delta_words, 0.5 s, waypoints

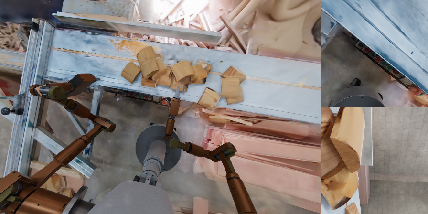R 45 636 105, 21 11 97, 3 -99 10, 84. L -470 638 157, 6 95 31, 85 -22 48, 84. Base. Head 0 34. Camera 762, -8 100 2, 100 8 0

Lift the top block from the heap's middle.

R right 0 close 1 L close 1 B510492500
